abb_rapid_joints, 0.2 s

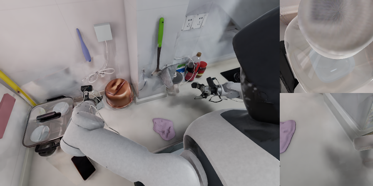R joints -45 -7 21 -104 -39 -35 -26, 389 -210 407, 42 89 -17, 91 -42 1, 120. L joints 162 43 -113 -61 -32 -15 12, 622 469 344, 80 -14 -58, -18 -98 0, 92. Camera 18 320 1071, 58 -20 -79, -34 -94 -1
T_ROB_R: MoveAbsJ [-45.3,-6.8,21.2,-103.6,-39.3,-34.9,-26.4], vmax, fine, tool0;
T_ROB_R: g_MoveTo 120.3;
T_ROB_L: MoveAbsJ [162.0,43.1,-113.1,-61.0,-32.3,-15.4,11.7], vmax, fine, tool0;
T_ROB_L: g_MoveTo 91.7;

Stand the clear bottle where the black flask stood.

T_ROB_R: g_MoveTo 120.4;
T_ROB_L: MoveAbsJ [161.7,43.2,-113.0,-61.1,-32.2,-15.3,11.8], vmax, fine, tool0;
T_ROB_L: g_MoveTo 51.8;
